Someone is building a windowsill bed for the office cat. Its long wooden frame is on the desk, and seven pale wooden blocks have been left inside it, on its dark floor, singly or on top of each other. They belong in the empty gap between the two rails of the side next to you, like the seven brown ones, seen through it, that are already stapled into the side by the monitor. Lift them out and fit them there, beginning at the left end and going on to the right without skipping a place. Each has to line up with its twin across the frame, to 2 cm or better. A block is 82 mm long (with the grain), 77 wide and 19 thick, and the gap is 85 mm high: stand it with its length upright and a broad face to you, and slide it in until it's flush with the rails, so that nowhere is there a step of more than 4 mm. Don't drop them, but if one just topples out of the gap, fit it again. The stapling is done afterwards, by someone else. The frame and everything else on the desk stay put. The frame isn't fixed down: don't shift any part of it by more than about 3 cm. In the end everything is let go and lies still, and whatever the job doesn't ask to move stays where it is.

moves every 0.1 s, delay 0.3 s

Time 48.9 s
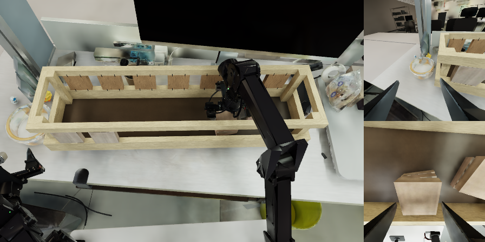C562 R545701355500600494600500508087 L384678315470525592595500531086

R500501503
R500500502
hold
R500499501501501500460
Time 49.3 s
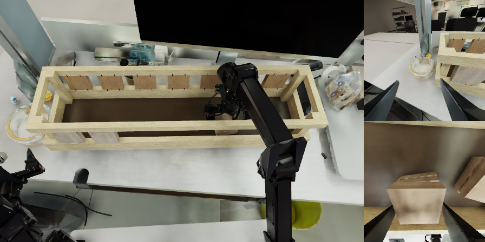C562 R545703355500600495600500507087 L384678315470525592595500531086

R500499501501501500460
R500499501501500500460
R500499501501500500460
R498490500502500500460
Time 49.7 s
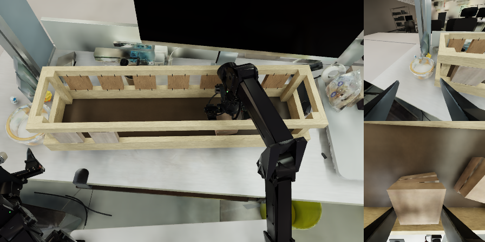C562 R545703356500600495600501507076 L384678315470525592595500531086

R497481500
R491466501508501500490
R484459499513501500490
R476452499518501501490
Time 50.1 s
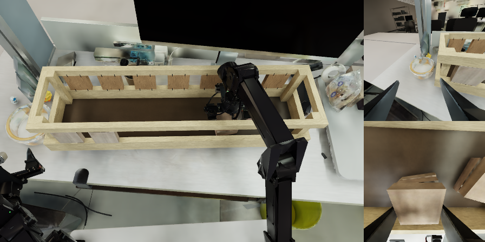C562 R545701356499600497600501506077 L384678315470525592595500531086

R472447501522502501490
R470448498523502501490
R468450496523502501490
R467454490523503501490
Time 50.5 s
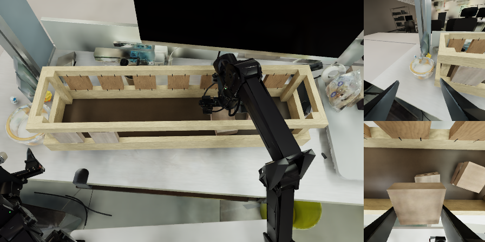C562 R537685356498599514600501506077 L384678315470525592595500531086

R466459486523503500490
R469471483521503500490
R472480483519503501490
R475486484517503501490
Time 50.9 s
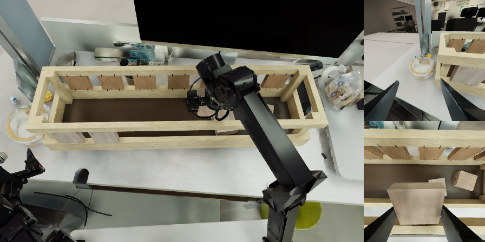C562 R524666351497591541600501506077 L384678315470525592595500531086

R476491484517503501490
R475496482518503501490
R474499480518503501490
R483497490513503502490
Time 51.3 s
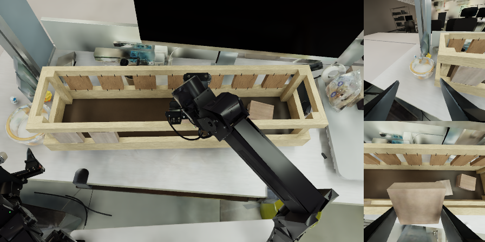C562 R512660341496579561600500506077 L384678315470525592595500531086

R484502493513503502490
R482508490515503502490
R474513483517502501490
R482506492513502502490
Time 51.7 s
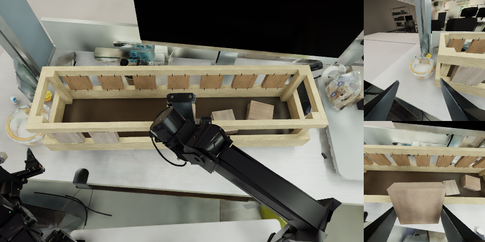C562 R504661334496570571600499506077 L384678315470525592595500531086

R484507497514503503490
R482513496516504503490
R475519491517502502490
R481512495513502502490
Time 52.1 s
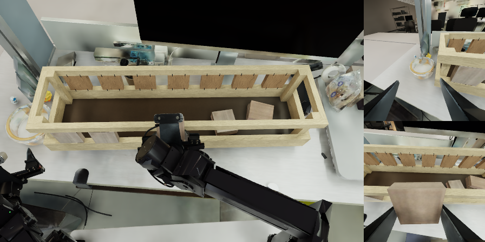C562 R497667329495559580600499507077 L384678315470525592595500531086

R483512500513503502490
R480517501515503502490
R477523501516502501490
R482514500512502501490
